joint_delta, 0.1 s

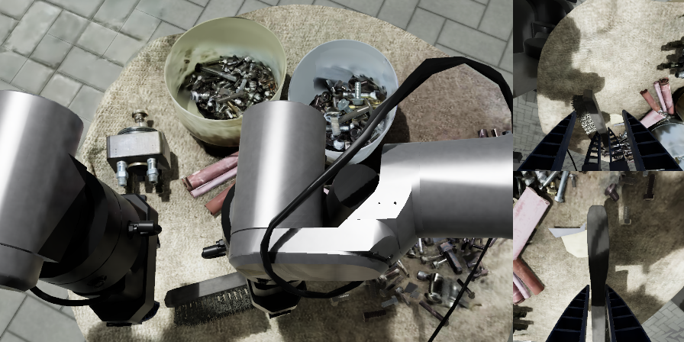R joints -105 -35 89 -110 85 -69 -111, 264 17 73, 0 0 -100, -88 -47 0, 20. L joints -88 81 -72 -145 -86 -69 79, 227 129 131, 5 -17 -98, 96 27 0, 60. Camera 134 -5 767, 34 8 -94, 22 -98 0

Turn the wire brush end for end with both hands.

R502520500519501499444480 L511573509515543496597501
